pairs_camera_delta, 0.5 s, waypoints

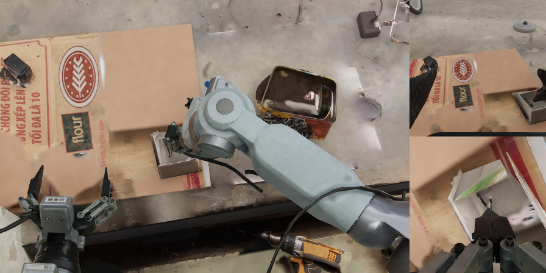R -65 26 1105, -34 19 92, 89 38 24, 2. L -212 49 862, 0 -78 62, 100 2 3, 101. Camera 1078, 0 -38 -92

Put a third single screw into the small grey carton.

R: position x=+1 y=-3 z=+0 rotation rx=+0.1 ry=-0.2 rz=-0.3 grip=+11
